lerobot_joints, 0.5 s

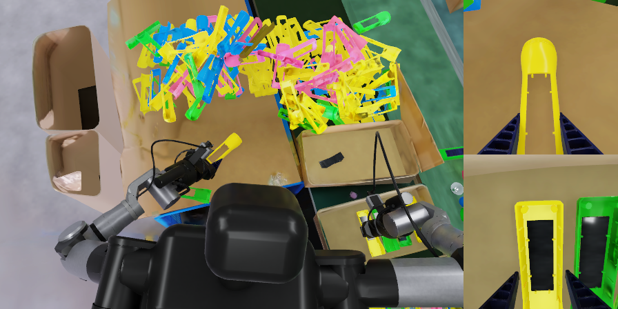R joints -23 -101 68 -109 -80 33 -83, 171 -476 30, 5 2 -100, 29 -96 0, 51. L joints -12 45 -37 -109 30 26 84, 399 80 66, 62 -57 -54, -68 -73 0, 41. Camera 12 13 1231, 32 1 -95, 6 -100 1
{"right_j1.pos": -22.7, "right_j2.pos": -100.9, "right_j3.pos": 68.2, "right_j4.pos": -108.7, "right_j5.pos": -80.5, "right_j6.pos": 32.5, "right_j7.pos": -83.3, "right_grip.pos": 49, "left_j1.pos": -11.9, "left_j2.pos": 44.8, "left_j3.pos": -37.4, "left_j4.pos": -109.3, "left_j5.pos": 30.1, "left_j6.pos": 26.2, "left_j7.pos": 84.5, "left_grip.pos": 40}

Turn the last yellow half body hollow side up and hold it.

{"right_j1.pos": -23.1, "right_j2.pos": -104.8, "right_j3.pos": 67.6, "right_j4.pos": -111.6, "right_j5.pos": -83.2, "right_j6.pos": 32.9, "right_j7.pos": -84.6, "right_grip.pos": 50, "left_j1.pos": -11.5, "left_j2.pos": 45.8, "left_j3.pos": -35.6, "left_j4.pos": -113.4, "left_j5.pos": 30.2, "left_j6.pos": 29.5, "left_j7.pos": 83.0, "left_grip.pos": 31}
